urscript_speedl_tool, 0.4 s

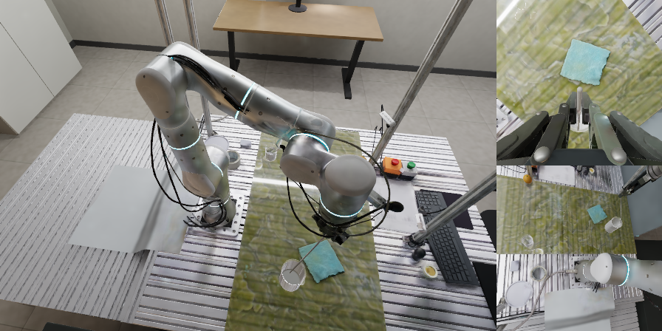R 265 846 353, 14 98 11, 61 0 -79, 6. Camera 1150, 0 79 61, 100 0 0

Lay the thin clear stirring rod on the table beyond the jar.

speedl(in_tool([-0.127, 0.161, 0.088, -0.02, -0.63, 0.66]), a=5)
rq_move(255)
